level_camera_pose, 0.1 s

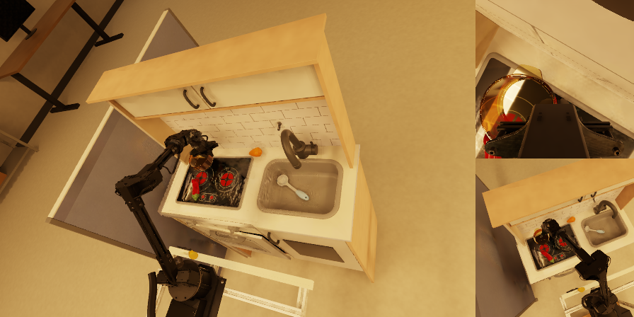R -469 692 575, -12 97 22, 97 7 23, 6. Camera 744, -38 74 55, 89 46 0
R383673394488597522597507523006

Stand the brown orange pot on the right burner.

R390673387487596524598508520000
